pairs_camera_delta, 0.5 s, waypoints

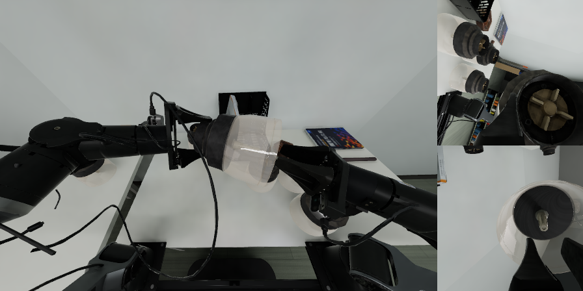R 126 24 234, -84 -38 39, -54 53 -65, 35. L -33 -20 282, 91 -8 40, 12 -89 -45, 74. Camera 539, -3 -68 -73

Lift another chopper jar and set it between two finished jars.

R: position x=+0 y=+1 z=+1 rotation rx=-0.1 ry=-0.1 rz=+0.1 grip=+10 | L: position x=+31 y=+1 z=-3 rotation rx=+0.2 ry=+4.4 rz=+4.4 grip=-17
